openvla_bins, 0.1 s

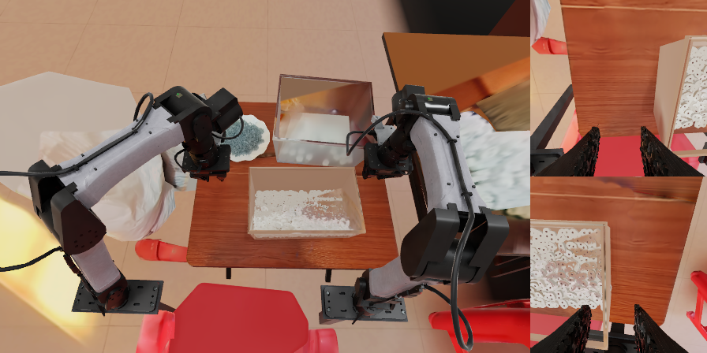R 265 -5 761, -13 44 89, 99 5 12, 35. L -122 0 745, 6 47 88, 100 -1 -6, 35. Camera 836, 2 -48 -88

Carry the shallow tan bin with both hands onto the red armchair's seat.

127 131 131 125 128 128 94 135 131 132 125 128 127 96
